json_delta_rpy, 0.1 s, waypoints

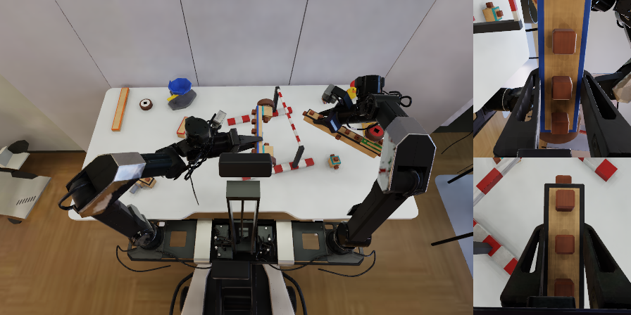R 352 -242 166, 40 59 -70, 83 -56 1, 31. L 213 -32 234, 27 -95 -18, -11 -21 97, 31. Camera -173 1 859, 47 3 -88, 3 -100 -2

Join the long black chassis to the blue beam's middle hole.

{"right": {"position": {"x": -65.8, "y": 58.7, "z": 38.3}, "rotation": {"roll": 4.0, "pitch": -5.5, "yaw": 20.7}, "grip": 0.00}, "left": {"position": {"x": -1.3, "y": -2.3, "z": -1.9}, "rotation": {"roll": 0.2, "pitch": 0.2, "yaw": -0.4}, "grip": 0.00}}
